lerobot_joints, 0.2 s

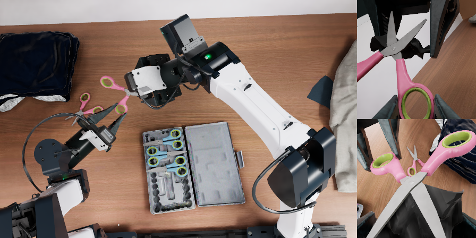R joints 34 114 108 -48 -35 -72, 364 113 247, 7 75 -66, 87 28 41, 68. L joints 13 84 14 74 61 28, 315 173 214, 68 -74 4, -61 -59 -53, 30. Camera 29 33 896, 36 -1 -93, -4 -100 0
{"right_j1.pos": 33.9, "right_j2.pos": 114.4, "right_j3.pos": 108.3, "right_j4.pos": -48.0, "right_j5.pos": -35.2, "right_j6.pos": -72.3, "right_grip.pos": 74, "left_j1.pos": 13.0, "left_j2.pos": 83.6, "left_j3.pos": 14.1, "left_j4.pos": 74.4, "left_j5.pos": 60.9, "left_j6.pos": 27.9, "left_grip.pos": 33}

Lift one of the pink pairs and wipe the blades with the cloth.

{"right_j1.pos": 32.4, "right_j2.pos": 113.2, "right_j3.pos": 109.6, "right_j4.pos": -51.1, "right_j5.pos": -36.4, "right_j6.pos": -74.6, "right_grip.pos": 30, "left_j1.pos": 12.9, "left_j2.pos": 83.6, "left_j3.pos": 14.0, "left_j4.pos": 74.1, "left_j5.pos": 59.8, "left_j6.pos": 27.7, "left_grip.pos": 0}
